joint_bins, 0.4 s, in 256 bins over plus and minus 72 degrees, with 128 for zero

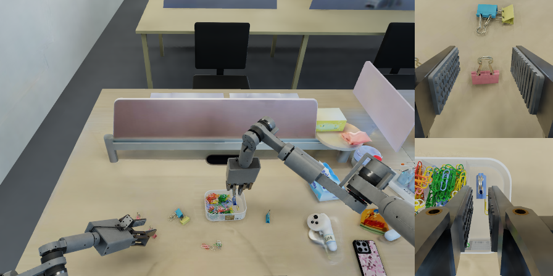R joints -27 85 58 -62 39 92 42, 593 -114 87, 25 2 -97, 6 -100 0, 13. L joints 69 71 -48 -112 -15 48 -27, 462 190 65, 57 -55 -61, -72 -70 -3, 44. Camera -91 15 918, 76 -2 -65, -2 -100 1

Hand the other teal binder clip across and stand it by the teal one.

128 128 128 128 128 128 128 45 52 141 148 182 50 174 152 145
